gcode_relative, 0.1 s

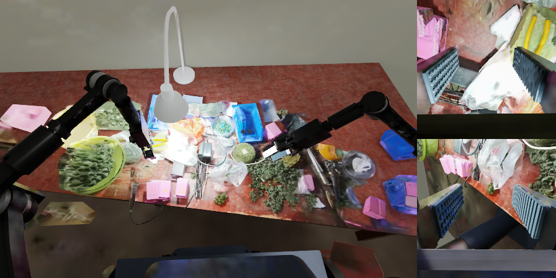R 422 -224 225, -12 70 -71, 12 -70 -71, 54. L 505 235 151, 2 -5 -100, 98 22 1, 61. Camera 65 18 946, 52 -2 -85, -4 -100 0

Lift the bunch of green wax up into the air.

T1 G91 G1 X0.0 Y0.0 Z0.0 A0.0 B0.0 C0.0 S56.0
T2 G91 G1 X-21.6 Y-8.2 Z1.2 A0.2 B0.4 C2.3 S61.9
